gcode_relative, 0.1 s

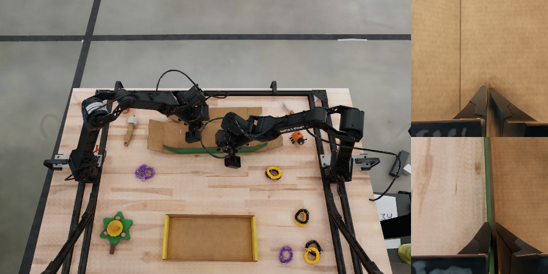R 98 -35 44, 0 58 -81, 100 2 1, 3. L 208 35 15, 1 -48 -87, -100 -1 0, 1. Camera -301 6 1047, 41 1 -91, 0 -100 -1

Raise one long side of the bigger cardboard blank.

T1 G91 G1 X0.0 Y0.0 Z0.0 A0.0 B0.0 C0.0 S0.5
T2 G91 G1 X-2.0 Y1.9 Z3.0 A0.7 B0.4 C0.0 S1.2
